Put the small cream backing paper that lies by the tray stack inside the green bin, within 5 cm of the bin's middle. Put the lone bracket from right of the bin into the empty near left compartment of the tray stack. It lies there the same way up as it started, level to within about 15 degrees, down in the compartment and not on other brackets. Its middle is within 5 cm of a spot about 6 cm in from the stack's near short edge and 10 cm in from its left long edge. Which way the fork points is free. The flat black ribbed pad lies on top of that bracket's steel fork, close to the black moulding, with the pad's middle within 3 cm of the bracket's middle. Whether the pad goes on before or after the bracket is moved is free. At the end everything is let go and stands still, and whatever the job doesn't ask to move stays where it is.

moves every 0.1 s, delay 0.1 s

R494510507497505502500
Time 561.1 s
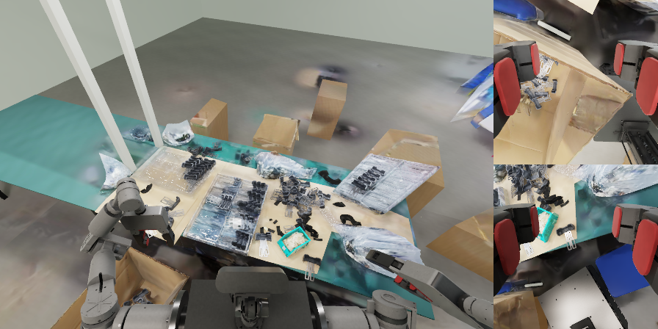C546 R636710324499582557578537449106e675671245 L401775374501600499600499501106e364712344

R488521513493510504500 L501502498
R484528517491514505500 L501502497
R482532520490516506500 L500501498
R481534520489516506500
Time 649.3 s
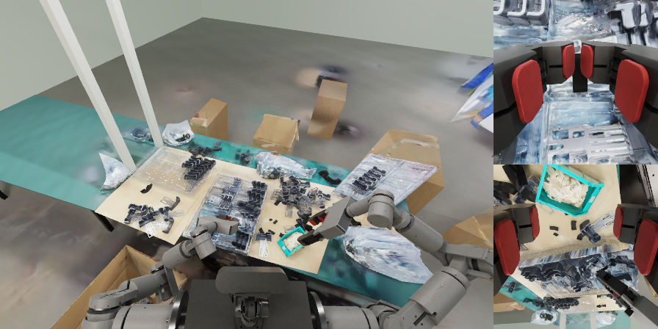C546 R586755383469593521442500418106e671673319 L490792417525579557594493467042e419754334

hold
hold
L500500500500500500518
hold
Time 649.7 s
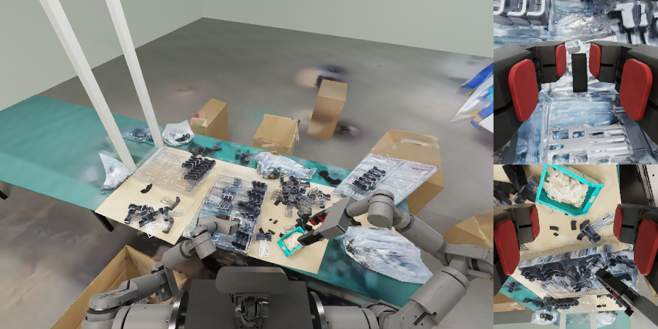C546 R586755383469593521442500418106e671673319 L490792417525578557594493467035e419754334

L500500500500500500505
L500500500500500500519
hold
L500500499500500500517
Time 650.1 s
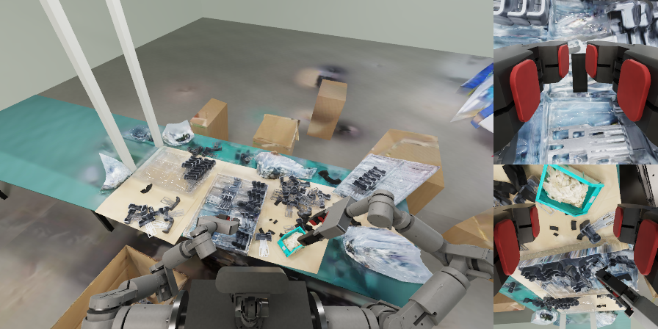C546 R586755383469593521442500418106e671673319 L490792417525578557594493467017e419754334

L501501498500500500530
L501501499
L501502499500500500508
L501502499
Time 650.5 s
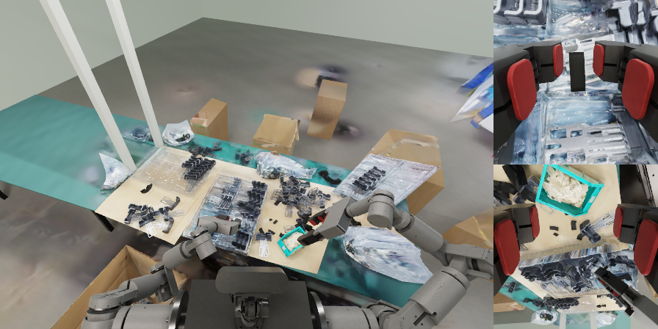C546 R586755383469593521442500418106e671673319 L491792417526578556594493467051e419754334

L501502499
hold
L500501500500500500510
L500502501
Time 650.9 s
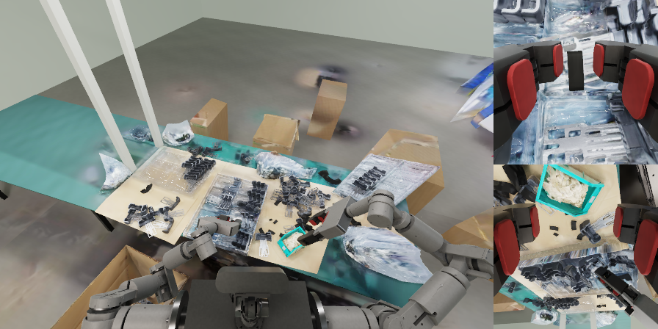C546 R586755383469593521442500418106e671673319 L491793416526578556594493467050e419754334

L500502501
L501502501500500500506
L501502501500500500508
L500503501
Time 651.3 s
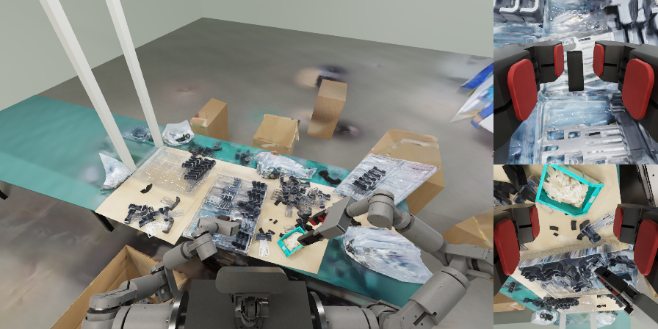C546 R586755383469593521442500418106e671673319 L491794417525579556594494467045e419755334

L500502501
L500503501e503503496
L500500500
L500500500
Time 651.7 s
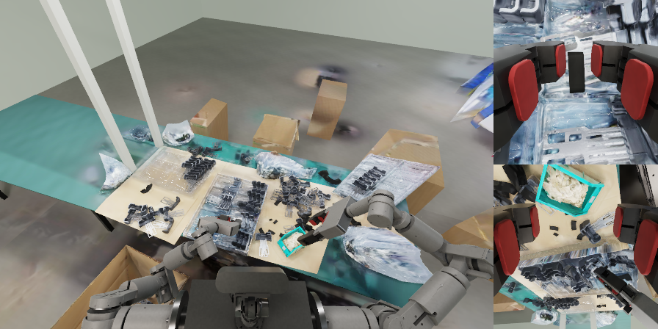C546 R586755383469593521442500418106e671673319 L492794417526578557594493467048e419755333

hold
hold
L500501500500500500492
L500501500500500500488
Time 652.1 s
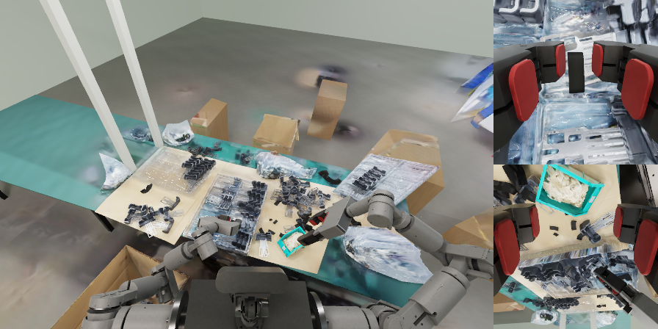C546 R586755383469593521442500418106e671673319 L491794417526578557594493467036e420755333

L500502501500500500488
L500502502500500500490
L501502501500500500491
L501502501500500500480
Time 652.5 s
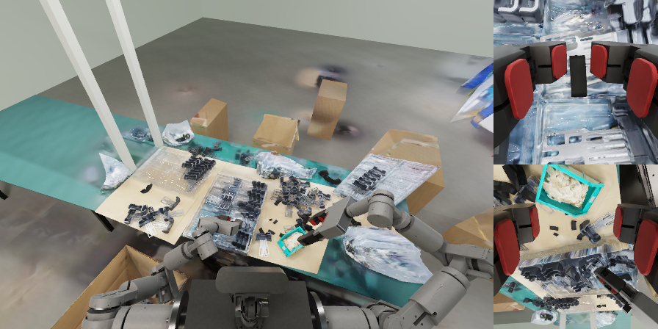C546 R586755383469593521442500418106e671673319 L492795418526578557594493467015e419755333

L500502501
L501501501
hold
hold
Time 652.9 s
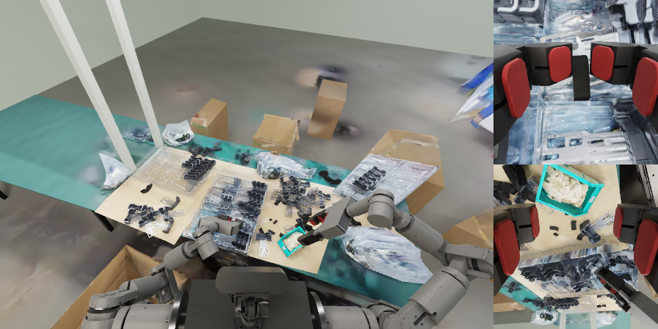C546 R586755383469593521442500418106e671673319 L492795418525578557594494467003e420755333

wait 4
L500494500
L500488500
L500486499
L500485499
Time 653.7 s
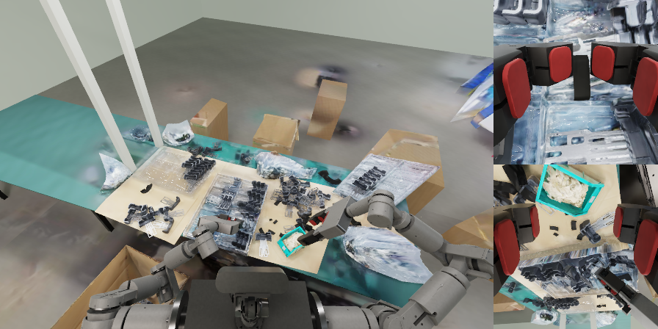C546 R586755383469593521442500418106e671673319 L491793418525579556594494467003e421754334

L499484500500499500498
L498484499499497500498
L494482497497494499498
L491480496496491499498e510480515
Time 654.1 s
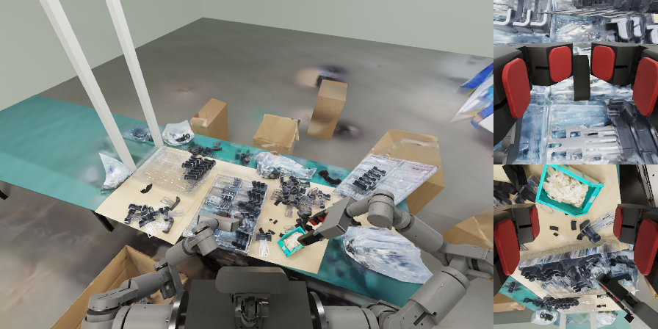C546 R586755383469593521442500418106e671673319 L490785418523580556596493472003e425749338

L487483496495486499498e510478516
L483485496495483498498
L483491495494483498498
L483496495493483498498e506480511
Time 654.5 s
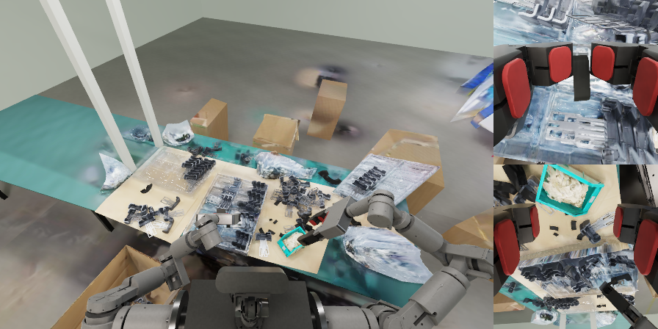C546 R586755383469593521442500418106e671673319 L483780415512584553599489495003e430741342

L482497496493483498498e500479514
L482498497494484498498
L482499496494483498498
L482500496494483498498e500482510
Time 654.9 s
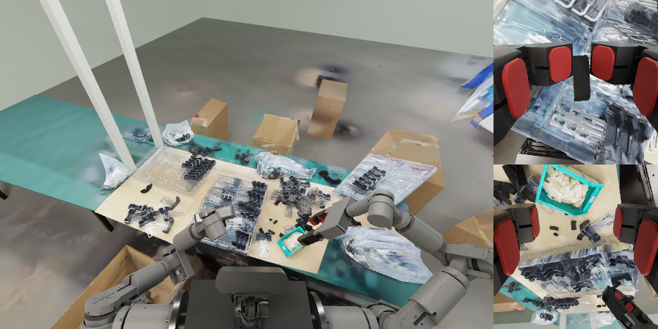C546 R586755383469593521442500418106e671673319 L475779414502589546597486522003e433734346

L482499497493483498498e495479513
L481499497493483498498
L482499496494483498498
L482499496494483498498e494481510
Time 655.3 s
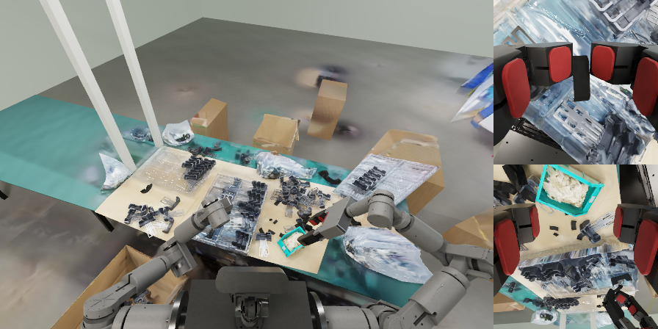C546 R586755383469593521442500418106e671673319 L467779412494593537587487547003e433726350

L482499497493483498498e490478512
L481499497493483498498
L482499497494483498498
L481500497494483498498e489480509
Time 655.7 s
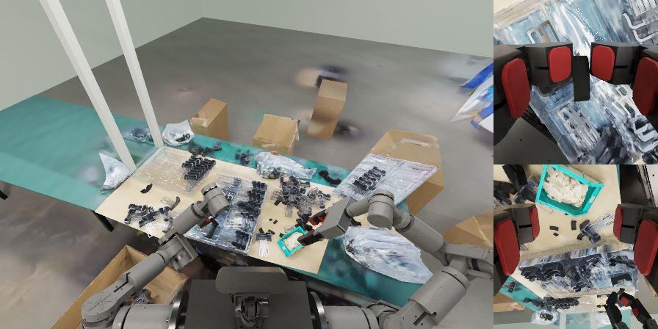C546 R586755383469593521442500418106e671673319 L459779411489596525571490570003e431718353

L482502497493484498498e484478510
L481504496493483498498
L483509497495485498498
L485515498495487499498e485494505
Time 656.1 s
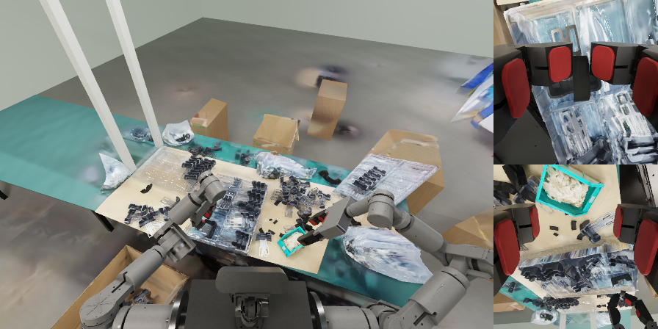C546 R586755383469593521442500418106e671673319 L451781409487598513552496585003e427712355

L487519499496489499498e483496505
L489521498497492499498
L494512499498496499498
L499503500
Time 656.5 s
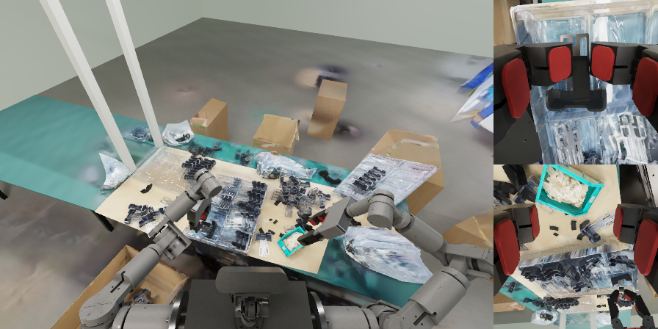C546 R586755383469593521442500418106e671673319 L446789408487599506541500591003e423712356

hold
hold
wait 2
L499506499
L498512498
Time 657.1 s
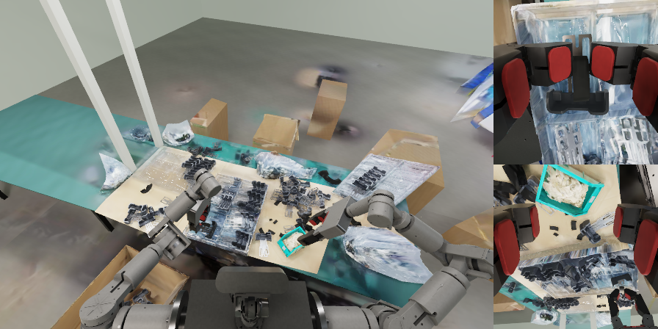C546 R586755383469593521442500418106e671673319 L446789409487599506541499591003e423713356

L499514498
L499515499
L499512499e490503501
L499509500e489500502
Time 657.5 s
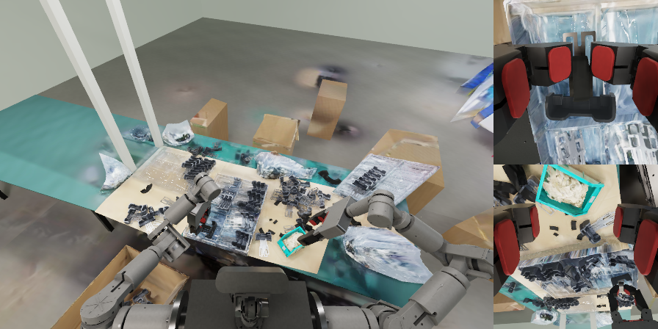C546 R586755383469593521442500418106e671673319 L446795408487599506541500591003e421716356

L500504500
hold
hold
hold
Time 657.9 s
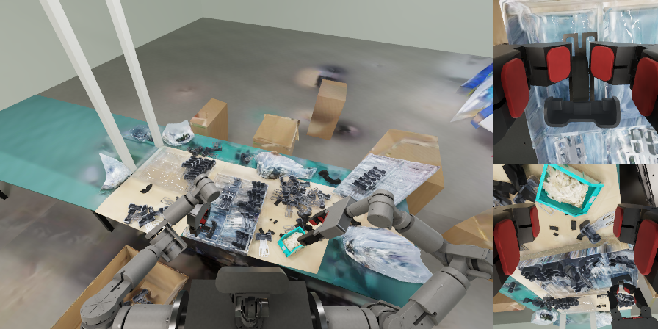C546 R586755383469593521442500418106e671673319 L446796408487599506541500591003e419716356

L500500500500500500514
L500498500500500500508
L500496500500500500531
L500495499500500500530
L499487500500500500535
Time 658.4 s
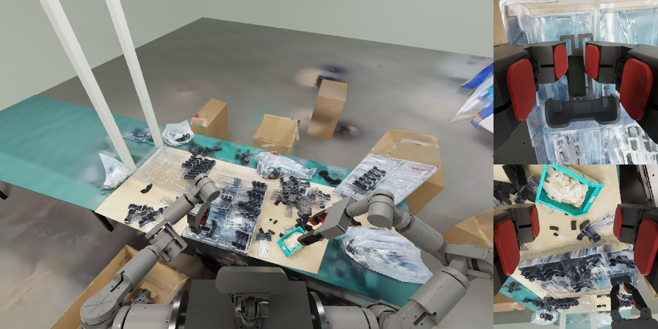C546 R586755383469593521442500418106e671673319 L446795408487599506542500591038e419714357

L498480501500500500526e496482505
L497473501500500500540e496477505
L497470500500500500540
L489467499500502500520
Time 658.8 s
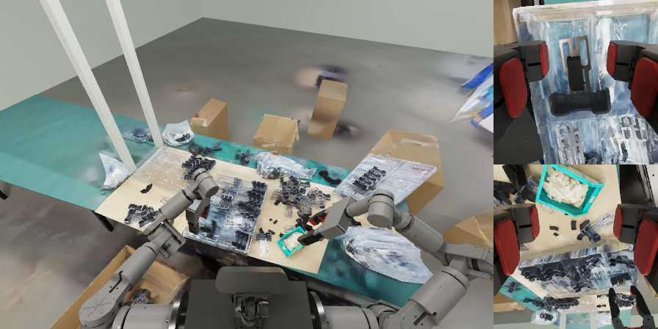C546 R586755383469593521442500418106e671673319 L445784409487599506541499591101e417708358

L481464498500504500507
L466470496500508500500
L456477494500511500500
L452480493500511501500
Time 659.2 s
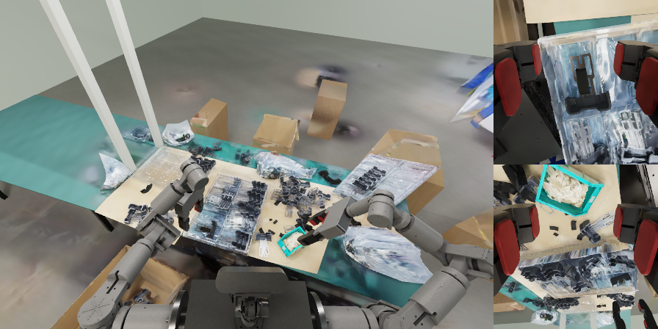C546 R586755383469593521442500418106e671673319 L432771407488599508551499586106e409703359

L451481493500511501500e455494497
L472490496500506500500e471494498
L491498498
L501500500
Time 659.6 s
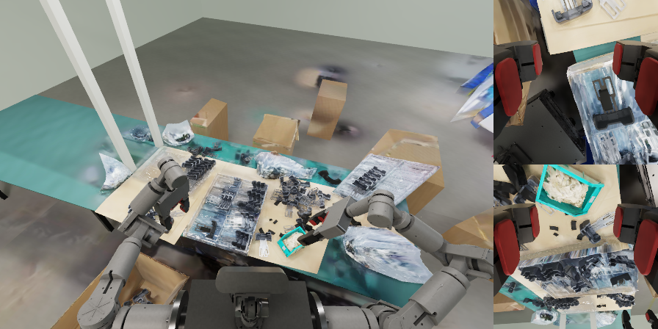C546 R586755383469593521442500418106e671673319 L419767405488599509559500581106e397702358

hold
hold
hold
hold
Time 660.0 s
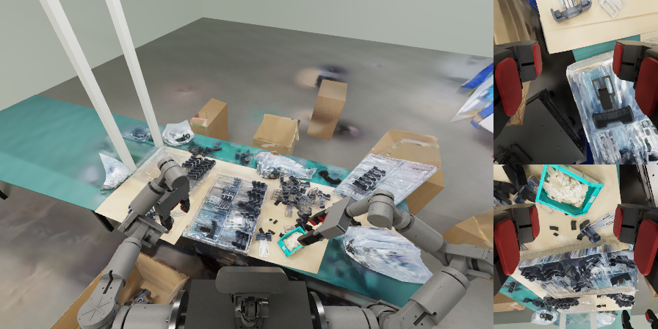C546 R586755383469593521442500418106e671673319 L419767405488599509559500581106e397702358

hold
hold
hold
hold
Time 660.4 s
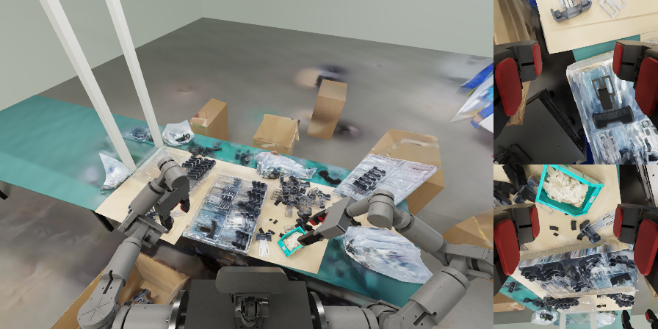C546 R586755383469593521442500418106e671673319 L419767405488599509559500581106e397702358

hold
hold
hold
hold
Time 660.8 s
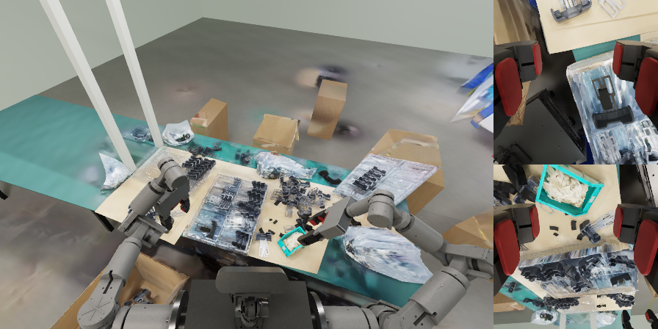C546 R586755383469593521442500418106e671673319 L419767405488599509559500581106e397702358

done
